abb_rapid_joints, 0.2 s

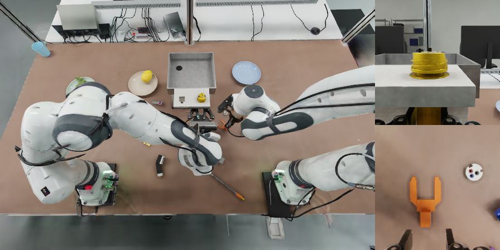R joints 19 1 28 -155 -2 157 4, 273 -227 72, -1 0 -100, 72 -70 -1, 40. L joints -52 42 -37 -114 112 77 -144, 332 -45 209, 100 0 -1, 0 -100 -1, 26. Camera -54 20 937, 35 1 -94, -1 -100 -1
T_ROB_R: MoveAbsJ [18.6,1.2,27.7,-155.2,-2.2,157.5,3.9], vmax, fine, tool0;
T_ROB_R: g_MoveTo 39.7;
T_ROB_L: MoveAbsJ [-52.1,41.6,-36.6,-113.6,111.6,76.6,-144.2], vmax, fine, tool0;
T_ROB_L: g_MoveTo 26.4;

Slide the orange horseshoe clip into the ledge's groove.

T_ROB_R: MoveAbsJ [19.2,2.2,27.7,-155.6,-4.9,158.8,6.8], vmax, fine, tool0;
T_ROB_L: g_MoveTo 0.4;
